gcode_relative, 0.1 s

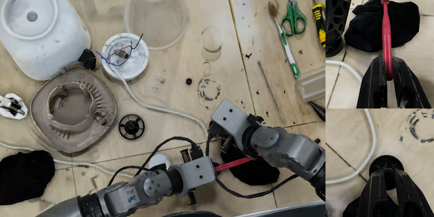R 248 -114 23, 40 40 -83, 71 -71 0, 12. L 162 -86 23, 13 -84 -53, -99 -16 1, 10. Camera 113 30 964, 20 -3 -98, -14 -99 0

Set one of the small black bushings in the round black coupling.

T1 G91 G1 X0.4 Y0.2 Z0.2 A0.2 B0.0 C0.1 S25.8
T2 G91 G1 X0.0 Y0.0 Z0.0 A0.0 B0.0 C0.0 S25.3
